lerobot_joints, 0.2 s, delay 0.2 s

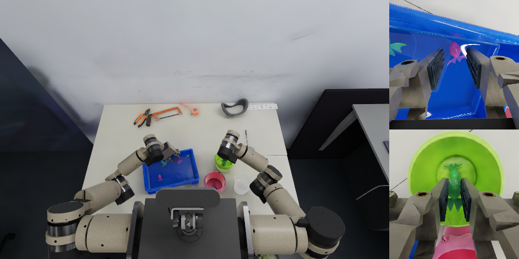R joints 158 -107 36 66 44 -113 -84, 423 -175 99, 10 0 -100, -53 -85 -5, 14. L joints -123 -105 144 -89 -22 100 -90, 435 106 69, 12 -29 -95, 42 -85 32, 28. Camera -91 -26 1241, 52 2 -85, 1 -100 -2
{"right_j1.pos": 157.5, "right_j2.pos": -106.8, "right_j3.pos": 36.0, "right_j4.pos": 66.3, "right_j5.pos": 43.8, "right_j6.pos": -113.4, "right_j7.pos": -83.7, "right_grip.pos": 19, "left_j1.pos": -123.4, "left_j2.pos": -104.7, "left_j3.pos": 144.0, "left_j4.pos": -88.5, "left_j5.pos": -22.4, "left_j6.pos": 99.7, "left_j7.pos": -89.9, "left_grip.pos": 37}

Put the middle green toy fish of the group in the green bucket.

{"right_j1.pos": 155.4, "right_j2.pos": -106.3, "right_j3.pos": 34.4, "right_j4.pos": 65.0, "right_j5.pos": 42.6, "right_j6.pos": -110.4, "right_j7.pos": -84.9, "right_grip.pos": 0, "left_j1.pos": -120.5, "left_j2.pos": -103.0, "left_j3.pos": 144.5, "left_j4.pos": -90.3, "left_j5.pos": -21.1, "left_j6.pos": 96.6, "left_j7.pos": -88.6, "left_grip.pos": 39}
